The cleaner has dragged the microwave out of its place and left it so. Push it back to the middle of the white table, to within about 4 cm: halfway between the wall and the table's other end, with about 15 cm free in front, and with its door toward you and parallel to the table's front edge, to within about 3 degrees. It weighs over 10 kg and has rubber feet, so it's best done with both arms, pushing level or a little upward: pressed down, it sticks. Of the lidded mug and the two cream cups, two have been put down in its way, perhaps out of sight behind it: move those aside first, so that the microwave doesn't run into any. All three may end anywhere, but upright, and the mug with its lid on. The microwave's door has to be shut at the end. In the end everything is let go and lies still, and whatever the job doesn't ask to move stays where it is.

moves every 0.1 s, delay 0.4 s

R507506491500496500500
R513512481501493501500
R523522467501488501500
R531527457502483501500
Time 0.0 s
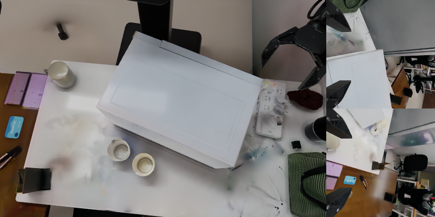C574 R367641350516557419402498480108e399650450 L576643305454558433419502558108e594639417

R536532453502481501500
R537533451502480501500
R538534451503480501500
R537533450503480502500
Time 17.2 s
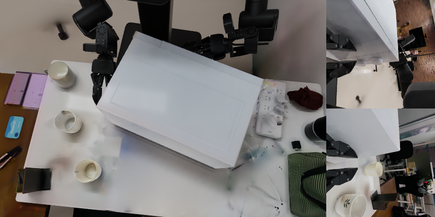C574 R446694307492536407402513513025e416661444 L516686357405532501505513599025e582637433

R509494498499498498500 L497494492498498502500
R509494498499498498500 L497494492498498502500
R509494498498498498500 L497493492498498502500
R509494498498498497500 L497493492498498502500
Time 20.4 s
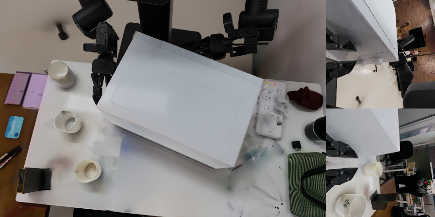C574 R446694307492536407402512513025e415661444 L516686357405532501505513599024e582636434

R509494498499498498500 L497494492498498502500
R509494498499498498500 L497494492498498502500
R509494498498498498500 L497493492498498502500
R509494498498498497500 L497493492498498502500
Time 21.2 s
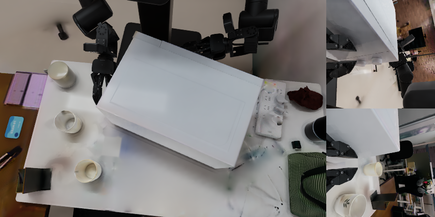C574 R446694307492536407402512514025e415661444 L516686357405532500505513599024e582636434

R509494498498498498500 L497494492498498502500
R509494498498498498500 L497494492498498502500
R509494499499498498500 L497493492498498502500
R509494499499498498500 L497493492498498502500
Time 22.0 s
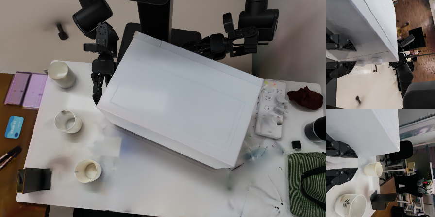C574 R446694307492536407402512513025e415661444 L516686357405532500505513599024e582636434

R515493498498497497500 L496489485497497503500
R517493498499497497500 L496486483497497503500
R520492497499497496500 L496482480496496503500
R523490497498496496500 L496482478495495503500e504501496
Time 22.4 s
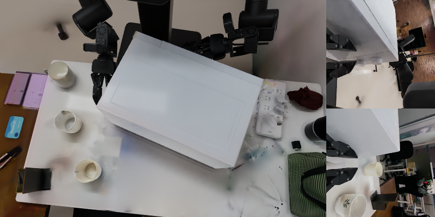C574 R446694307492536407402512513025e415661444 L516686357405531501505513599024e582636433

R526489498498495495500e496502494 L495482477494495504505e504502495
R524489494498494495500e494504491 L493480471493493505506e503503495
R523489490498493495505 L492480467493491505500e502504495
R523489490498493495506 L493483473495493504500e501504495
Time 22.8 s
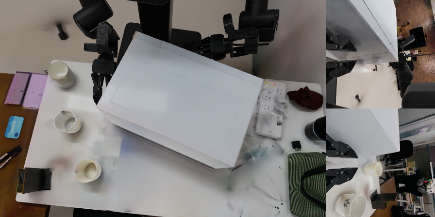C574 R446694307491536407402511514024e415661444 L516686357405532502506511599022e583637433

R527487485498492494500e498507486 L487473450490488507500e503508491
R531487480497490493500e497509481 L490481470493494504500
R530484479496490494500e498509482 L490477468492492505500e500505496
R500500500500500500500 L500500500500500500500
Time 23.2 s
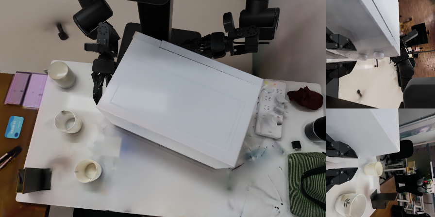C574 R445694308490536407402511515025e414661443 L516686356405532500504510599026e583635434

R500500500 L500500500
R499494497
R496497500
R498499500
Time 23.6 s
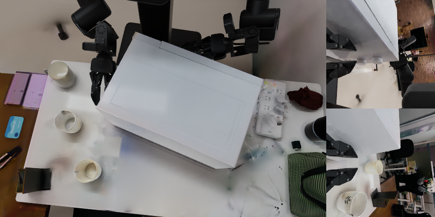C574 R444695309490537408402511515026e413660444 L516686357406533501505510599026e584635433

R498499500
L493501503499500500500
L486503508
L482502510498500501500
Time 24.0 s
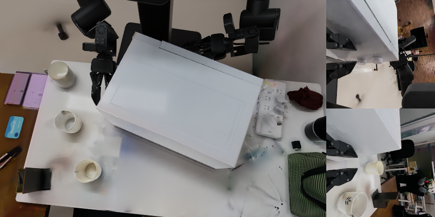C574 R445694308491538408402511514027e413660443 L516686357406533502505510599027e583635433

L482500511497501502500
R500500498498501501500 L488499506
R501501496497501501500 L494498501e507496498
R507501496499499500500 L497496495499499500500e509496496
R509497496499498499500 L497493493499498501500
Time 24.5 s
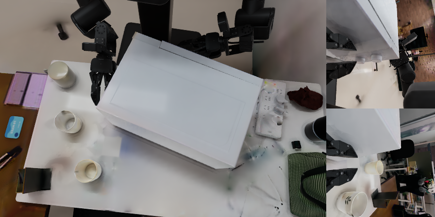C574 R444694308491537408402511514027e413660443 L512688359405532501505512599027e582636435

R510495497 L497492491498498502500
R509496498499499498500 L497491490498498502500
R510495497499498497500 L496490489498498502500
R512495497499497497500 L496490487497497502500
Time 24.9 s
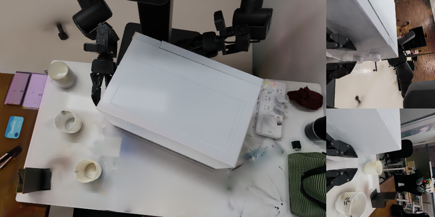C574 R445694307491535407402511514027e413661443 L509687359405532500504513599027e582635435

R512494497499497498500 L496489487496497502500
R513494497499497498500 L496488487496496503500
R513494497499497498500 L497489488496497502500e504499497
R512494497499497498500 L497488488496496503500e505498498
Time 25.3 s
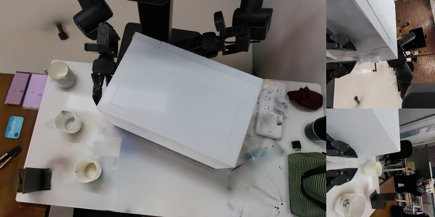C574 R446694307491535407402511514026e413661443 L509687359405532500504512599026e582635435

R512494497499497497500 L497489489497497503500
R512494497498497497500 L497488487497495503500
R511494497498497498500 L498490489497496502500e502500499
R511494497499497498500 L498490489497496503500
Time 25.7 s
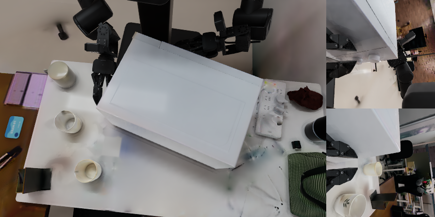C574 R446694307491536407402511514025e413661442 L509687359405532501505512599026e583635434

R511494497499498498500 L498491491497497502500
R511494497498498497500 L498491491497498502500
R511494497498498497500 L498491491497498502500
R511494497499497498500 L498491491497498502500
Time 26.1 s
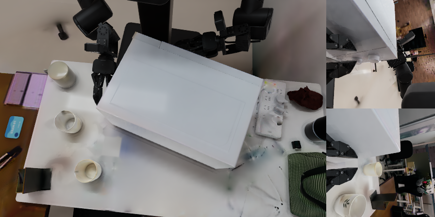C574 R446694307491536407402511514025e413661442 L509687359405532500504512599025e583634434

R511494498499497498500 L498491491497497502500
R512494498498497498500 L498490487497497502500
R513493498498497497500 L499489483496496503500
R513493498499497497500 L499488482496496503500
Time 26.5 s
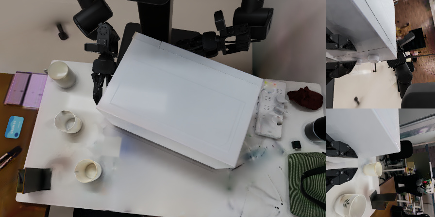C574 R446694307491536407402511514025e413661442 L509686359405531500504512599025e583634434

R514493498499497497500 L500486478496494503500
R514492498499497497500 L501486476495494503500
R514492498498497497500 L501486475495494503500e503503495
R515492494498497497500 L500486474495494503505e503503495
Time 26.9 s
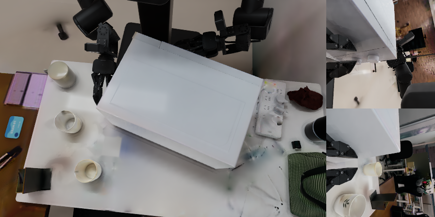C574 R446694307491535407402511514025e413661442 L509686359405531500504512599025e583634434

R515492490498496497500 L499487472495493503506
R518491490498495496500e499505490 L499487473495492503507
R515491488498495497500 L499487471495492502507
R515491489499495497500 L498487472495492502507
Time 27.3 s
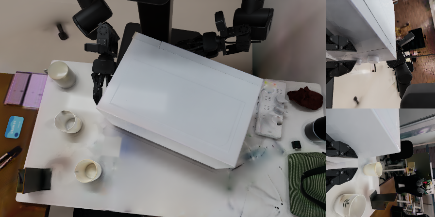C574 R446694307491536407402511514024e413661442 L510686358405531500504512599021e583635434

R515490490499495497500 L499485474494493502507
R520488484499494497500e501507486 L498482464494490502500e499505497
R523488479499492496500e501510481 L497481461493489503500e500505496
R522486479497493496500e502509482 L498482462493489503500e499506496
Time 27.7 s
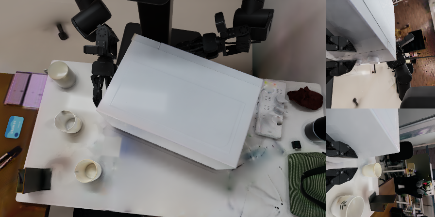C574 R446693305492535407401511513026e412662440 L509686358405531499503511599023e584635434

R523484475497493496500e503511478 L498480459493489502500e499507496
R517483475497494497500e502510479 L498482465494492502500
R518482477496495497500 L497473444490486503500e499510494
R524482476497493496500e503510479 L497478465492492502500e503504495
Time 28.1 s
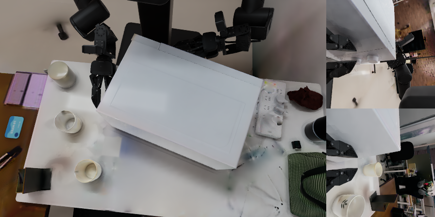C574 R446694305494537407401511511027e411661440 L509686357405531498501511599024e584634434

R523481477497492496500e502509480 L498474453491488503500e502506494
R525484477497493496500e504510480 L499473457491489503500e501505496
R519480477495494496500 L500473457491489503500e500504497
R522482477496493495500e501508481 L501474457490488503500e499505497
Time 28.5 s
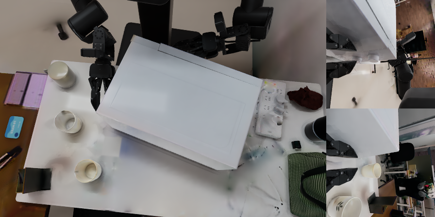C574 R445693303495537407401510510026e410662438 L509686357405532498501509600025e583634435

R523481481496492495500e501507484 L501476459490489502500e499505497
R526481480496492494500e503508483 L501473451490487502500e500506496
R520483478497494495500 L500476462492491502500e500507496
R525484481497493494500e504508483 L500462434486485504500e500510493
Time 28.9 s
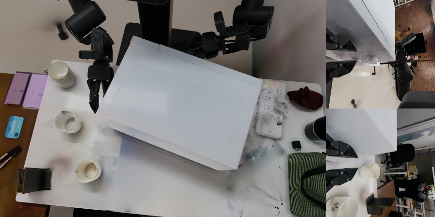C574 R444692300496537407401510508026e409663436 L509685357405531496499509600024e584633435

R525482483496493495500e504507485 L499473466490493503500
R500500500500500500500 L500500500500500500500
R500500500500500500500 L500500500
R496500501 L499497496
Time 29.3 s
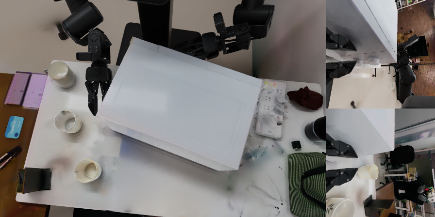C574 R445691298498537407401510506026e408663434 L509685355406533493495507600025e584632435

R496500501 L499498500
L499498500
L499498500
R498498501 L497507504
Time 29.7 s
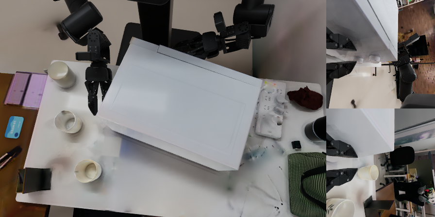C574 R444691299499537407401510505027e408663435 L510686356406533494496507600027e584632436

R497495501500501500500 L495517507498501500500
R497493502499502500500 L492533510499502500500
R498491502 L488541511498503501500
R500492503499502500500 L485542507498502501500
R501491502499503499500 L485541502498502501500
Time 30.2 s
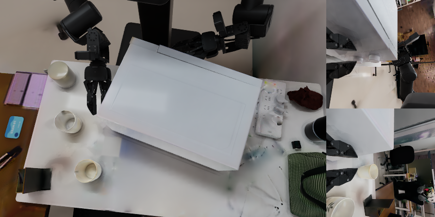C574 R443690299498537407401510506027e407663435 L509687357406533494497509600027e583633435

R503494501 L487531499e496521484
R503495501 L490523498499501500500e499515486
R505497499 L494512498
R507498498 L497504495
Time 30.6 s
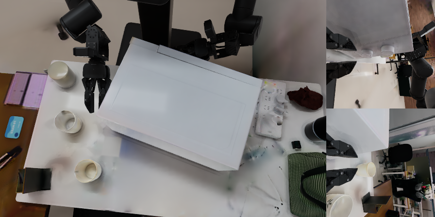C574 R442687300495536407401510509027e408663436 L504703360405532496500512599027e580641432

R509497498 L498498491500499501500
R509497498500499499500 L498495488499498501500
R508497498 L498493486498497502500
R508496498499498498500 L498492484498496502500
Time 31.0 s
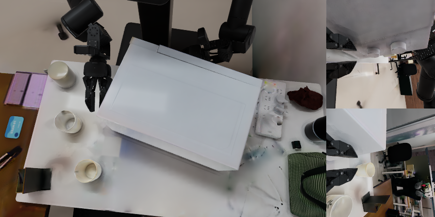C574 R443685300494536407401511510027e409663436 L500710359405531497501514599027e578646428

R509495498499498498500 L498491482497496502500e503502496
R511495498499498497500 L498489480497496502500e504502495
R511495498499498497500 L497489480497496503500
R511495498499497497500 L497488479496495503500
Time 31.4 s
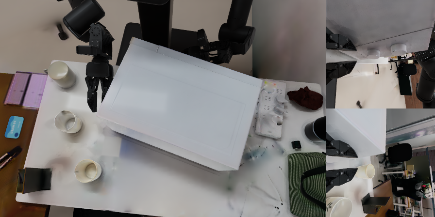C574 R445685300494536407401510510027e410664435 L500710358405531497501513599026e578647427

R511496500500497498500 L497486478496494504500
R510496500499497498500 L498488481496495503500e501502497
R510496500499497498500 L499487480497493503500
R510497500499498498500 L500489483497494503500
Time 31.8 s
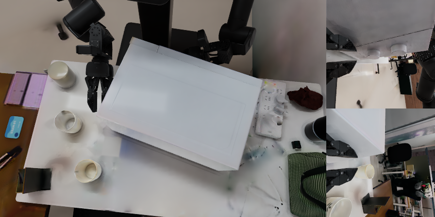C574 R445684299494536407401511510026e410664435 L500710358405532498502513599024e579647426

R510497500500498498500 L500489483497496503500e498505496
R510497500500498498500 L500489483496496503500
R510497500499498497500 L500490483496496502500
R510497500499498497500 L499490483497496502500
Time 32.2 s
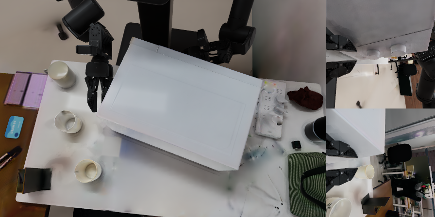C574 R445684299495536407401511509026e410664435 L500710358405531497501513599023e580646426

R510497500500498498500 L499490483497496502500
R510497500500498498500 L499490483497496502500
R510497500499498498500 L499490483496496502500
R511497500499497497500 L499488480496496503500
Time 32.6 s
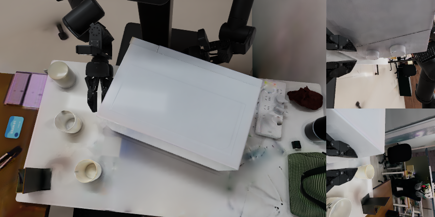C574 R445684299495536407401511510026e410664435 L500709358405531496500513599023e579646427

R512496500500497497500 L499484477496495503500
R513496500500497497500 L498481474495494504500
R513495500499497498500 L498481475495494504500
R514495500499497497500 L498476469494492505500
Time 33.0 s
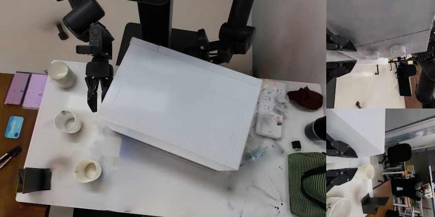C574 R445684299495536407401511510026e410664435 L500709358405531496500513599023e579646427

R515494500499497497500 L498475469494492504500e502501498
R516494500499497497500 L497470462492492506505e503502495
R516494496499496497500 L496474464493492505500
R517494492499495496500 L495472455492489506500e498506495
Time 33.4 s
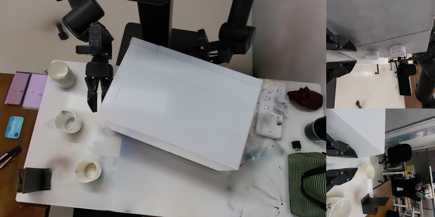C574 R445684299495536407401511509026e410664435 L500709358405531497501512599023e579646427

R519493493499495496500e502504491 L496475458492490505500e501505493
R522492487499493496500e502506486 L495477462493492505500
R520489482498493496500e502508482 L495472457492489505500e498505497
R522490483499494496500e504509481 L495470457492489505500e501503496
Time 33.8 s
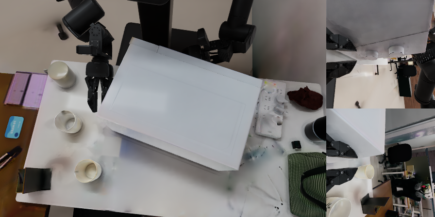C574 R445684299495536407401510510025e410664435 L500708358405531496499512599025e579646428

R533488472499490494500e507514470 L493467449492488506500e498506496
R518484476497494497500e504509477 L493472458493491505500
R526486475498492495500e505511474 L490462441490487507500e497508494
R500500500500500500500 L500500500500500500500
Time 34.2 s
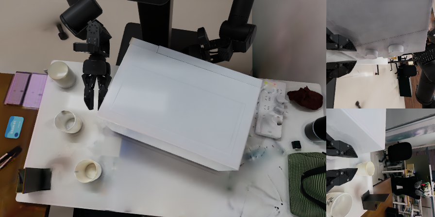C574 R444684300495537407401510509027e408663436 L500708358405532495499511599025e580645428

R500500500500500500500 L500500500500500500500
R498500496 L501502506
R497499496 L502504508
L501502504
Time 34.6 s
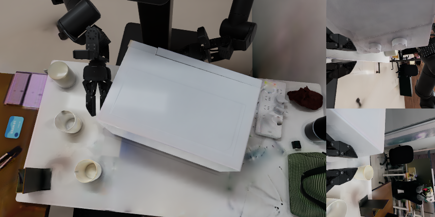C574 R445684296497538407401510507026e409665431 L501710361406534497499508600027e580644429

L501502503
L501502502
L501502502
L498503496498500501500
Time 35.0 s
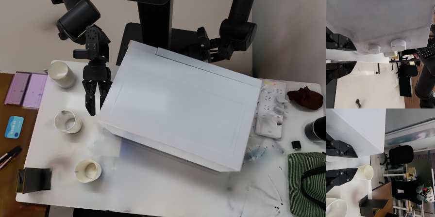C574 R445684296497538407401509507027e408665431 L501710361406533497499509600027e580644429

L496504490496500502500
R502500499499501499500 L496502487497499501500
R503500499498501498500 L497500490
R507499500 L497496489499498501500
R510498501499498498500 L497492486498498502500
R512497500499497498500 L497491485498497502500
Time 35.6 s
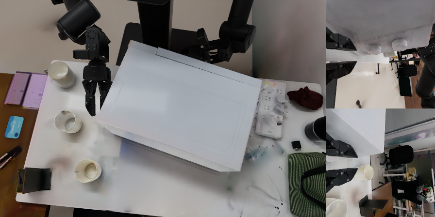C574 R444684296497537407401510507027e409665431 L500711359405532496500512599027e579646427

R515497500500496497500 L497491485498497502500
R517496500500496497500 L497489484497497502500
R518495500499496497500 L497489483497497502500
R519495501499495496500 L497488482497496502500
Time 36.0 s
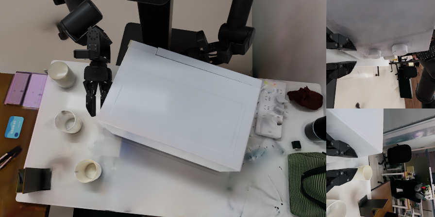C574 R445683295496536407401511508027e410665431 L500710356405532494498512599027e579647426

R519495501499495496500 L497488481496496503500
R520495501499495496500 L496486481496495503500
R518495501499496496500 L497488483496496503500e503501496
R518495501500496496500 L497488483496496503500e505501495
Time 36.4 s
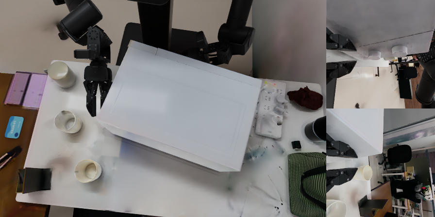C574 R445683295496536407401511508025e410665431 L500710356405532495498511599025e579647426

R517495501500496496500 L497488483497497503500
R517495501499496496500 L497488483497496503500
R517495501499496496500 L497488483496496503500
R517495501499496497500 L497488483496496502500
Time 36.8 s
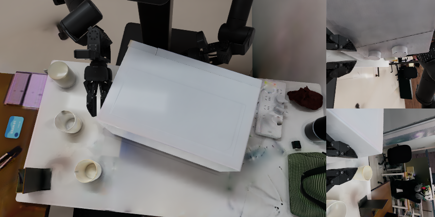C574 R445683295496536407401511508024e410665431 L499710356405532494498512599024e579647426

R517495501499495497500 L497488483496496502500
R517495501499495497500 L497488483496496503500
R517495501499496496500 L497488483497496503500
R517495501499496496500 L497488483497496503500
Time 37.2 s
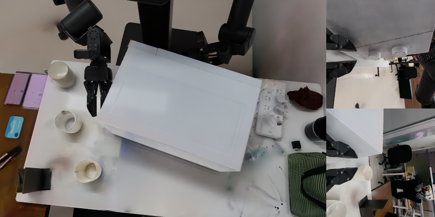C574 R445683295496536407401511508024e410665431 L499710356405532494498512599024e580647426

R518495501499496496500 L497487479496496503500
R519495501499495496500 L498484476495495504500
R520494500499495496500 L498482472495494504500
R521494500499495496500 L497481469495494504500
R521494499499494496500 L497480469495494504500
R521492497499494496500 L497477465494492505500e498505496
R521492496499494495500 L497479468494492504500
R521491497499494495500 L497480469494493504505
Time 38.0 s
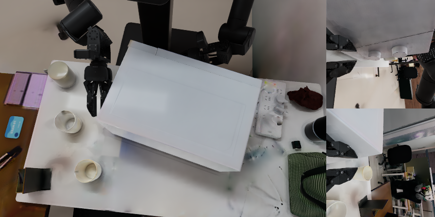C574 R445683295497536407401511508024e409665430 L499710356405532494498512599024e580647426

R526489494499493494500e501503491 L497478465494491505500
R528488493498492494500e501504489 L497481469494492504500e501503496
R523488493498494496500 L497476465493490505500
R524489495498493495500e500502493 L498478469495492504500
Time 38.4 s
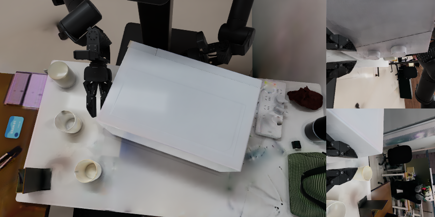C574 R445683295497536407401511507025e409665430 L499710355405532495498511599024e580647426

R527488493498491494500e500503491 L498473466494490505500
R522489493498493496500 L498476470494491504500e502499500
R521489496498494496500 L499476469493492504500
R521489497498493495500e500501495 L499479472494493504500
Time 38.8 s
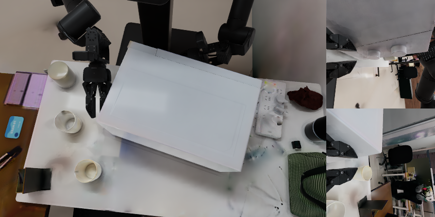C574 R445683294498537407401511506026e409666428 L499710355406532494497511599025e580647426

R519489497498494495500 L498481473495494504500
R524487496498493494500e501502494 L498480469494492505500
R519488494498494496500 L498482471495493504500
R520487495498493496500 L498483472495493503500e501503496
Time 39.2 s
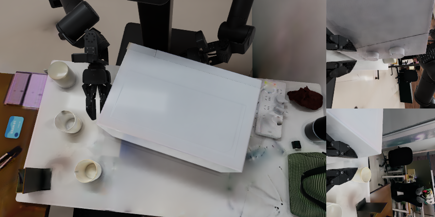C574 R445683292500537407401511505025e408666427 L499708354406532491495512599025e580646427

R522486494497493495500e501502494 L498483472495493503500e502503495
R518488494498494496500 L498482472495493504505
R525485493497493495500e503503492 L498478469494492504500
R524485492497493495500e504504491 L498477465493491504500e500503497
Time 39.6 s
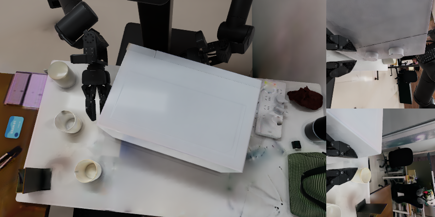C574 R446682291501537407401512503026e407666426 L498708353406532490493511599022e579646427

R519487492498494496500 L498480470494492504500e502502495
R520489496498494495500 L498479461493490504500e502504494
R518489496498494496500 L498482470495494503500
R527487493498492494500e502503492 L498478467494492504500
